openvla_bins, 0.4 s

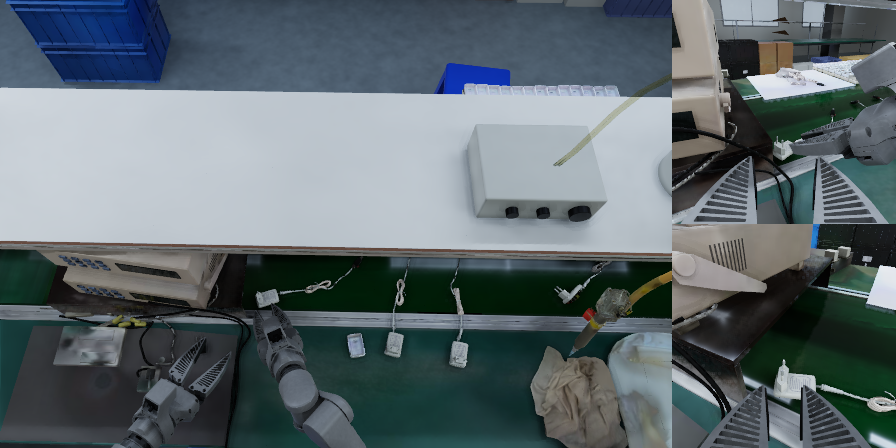R -179 227 1240, -35 -39 85, 90 -38 20, 34. L -281 294 1117, 43 -56 71, 89 41 -22, 61. Camera 1278, 0 -46 -89

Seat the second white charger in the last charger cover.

115 117 150 128 133 134 61 128 128 128 128 128 128 133
